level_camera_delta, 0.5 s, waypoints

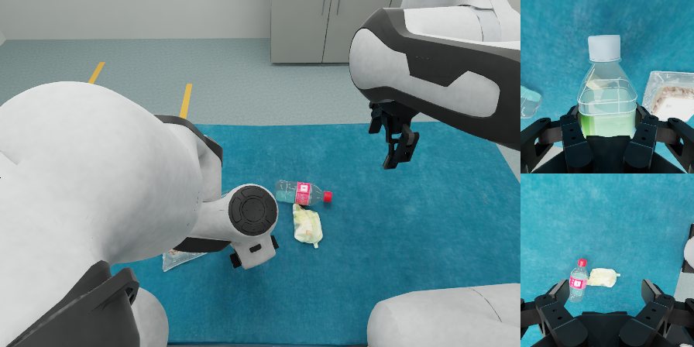R 224 459 438, 0 100 2, 10 2 -100, 85. L -71 667 396, -17 87 46, -90 5 -43, 55. Camera 772, -1 77 63, 100 1 0

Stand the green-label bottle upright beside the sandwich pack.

L419473508442509487461
